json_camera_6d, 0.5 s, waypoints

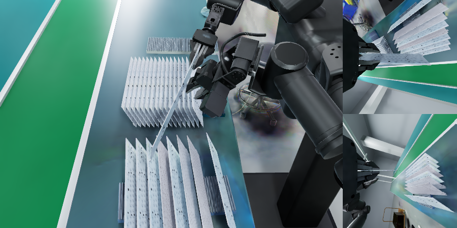R 74 -165 1063, -38 81 -45, 92 38 -8, 3. L 64 -64 905, -46 27 85, -81 -52 -27, 23. Camera 983, 0 -74 -67
{"right": {"position": [0.074, -0.165, 1.063], "rotation": [-0.107, 0.447, 0.888, 0.920, 0.382, -0.082], "gripper": 0.003}, "left": {"position": [0.064, -0.064, 0.905], "rotation": [-0.367, 0.811, -0.455, -0.808, -0.520, -0.275], "gripper": 0.023}}

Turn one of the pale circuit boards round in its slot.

{"right": {"position": [0.078, -0.164, 1.064], "rotation": [-0.448, 0.264, 0.854, 0.813, 0.517, 0.267], "gripper": 0.000}, "left": {"position": [0.064, -0.065, 0.904], "rotation": [-0.369, 0.810, -0.456, -0.807, -0.523, -0.275], "gripper": 0.023}}
